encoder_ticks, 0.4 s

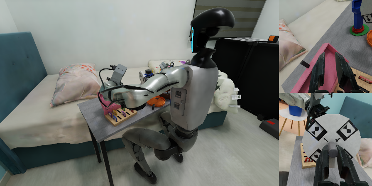R joints -30 -39 36 -27 29 11 25, 237 76 279, 24 97 8, 92 -25 29, 15. L joints 7 78 -7 3 -55 -26 -40, 293 227 276, 69 -66 -29, -71 -58 -38, 20. Camera -272 501 563, 70 -51 -49, -59 -81 0
1706,1600,2459,1737,2377,2170,2329,15,2128,2933,1967,2079,1427,1749,1594,20

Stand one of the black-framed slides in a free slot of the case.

1745,1631,2454,1730,2384,2137,2298,0,2187,2878,1971,2032,1498,1659,1664,20
